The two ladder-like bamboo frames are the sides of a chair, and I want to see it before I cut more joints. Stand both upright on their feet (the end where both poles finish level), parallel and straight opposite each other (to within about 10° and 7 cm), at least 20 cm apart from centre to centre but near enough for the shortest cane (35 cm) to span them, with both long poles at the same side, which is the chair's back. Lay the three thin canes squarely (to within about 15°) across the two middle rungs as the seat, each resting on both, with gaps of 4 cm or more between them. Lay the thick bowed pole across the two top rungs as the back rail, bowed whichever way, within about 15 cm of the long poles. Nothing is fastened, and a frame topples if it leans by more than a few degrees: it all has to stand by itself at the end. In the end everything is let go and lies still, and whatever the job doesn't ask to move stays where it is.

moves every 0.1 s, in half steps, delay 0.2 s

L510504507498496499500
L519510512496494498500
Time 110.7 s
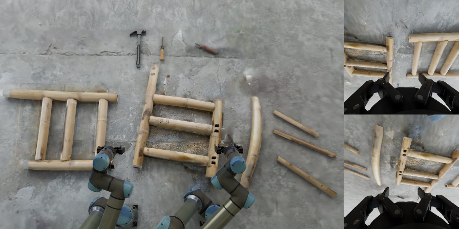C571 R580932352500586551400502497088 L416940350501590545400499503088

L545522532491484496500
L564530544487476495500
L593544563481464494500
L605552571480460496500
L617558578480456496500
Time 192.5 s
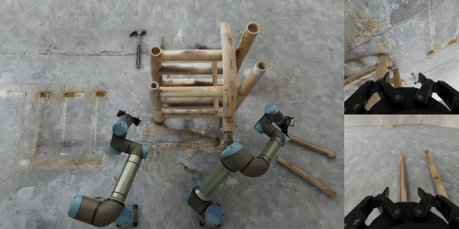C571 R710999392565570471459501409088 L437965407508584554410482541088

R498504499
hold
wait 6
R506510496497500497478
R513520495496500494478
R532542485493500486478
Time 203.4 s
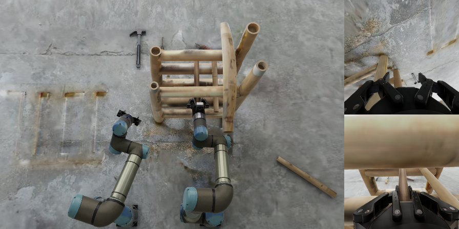C571 R540944433499542591600500501033 L437965407508584554410483541088

R501502503500500500533
R500502500500500500525
R499500491500500500513
R501498483
R501490457
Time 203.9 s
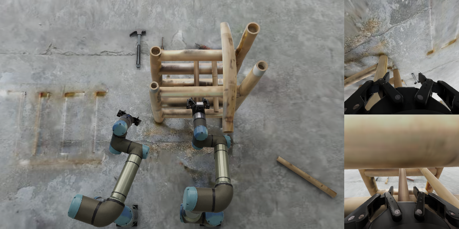C571 R540944433499542591600500501065 L437965407508584554410483541088

R501484437
R501474405
R502468388
R504460369503504503500
R505460365504508506500
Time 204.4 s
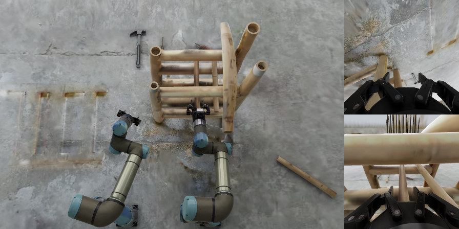C571 R541941420499542591600500501065 L437965407508584554410483541088

R520472365511522515500
R534484369514532523500
R561508378520548535500
R579520386522556540500
R606540408519562538500
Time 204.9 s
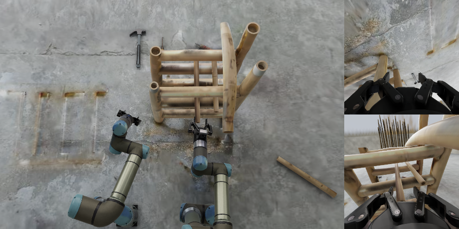C571 R545934390509535593598511486065 L437965407508584554410483541088

R620546423514560534500
R635554444506554527500
R640556453503550523500
R645558466498548519500
R645558470495548517500
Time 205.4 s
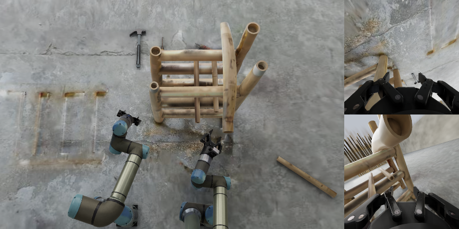C571 R571944371542532585576539448065 L437965407508584554410483541088

R646560473490546518500
R647562471490546518500
R646560469490546519500
R644560468488546519500
R644558468485546520500
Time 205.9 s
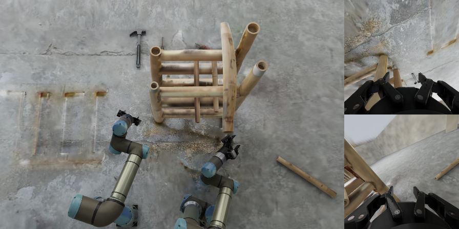C571 R605957364565543562545544422065 L437965407508584554410483541088

R643560470483546519500
R645558470483544519500
R644560472481544518500
R644560472480544517500
R643560476478544517500
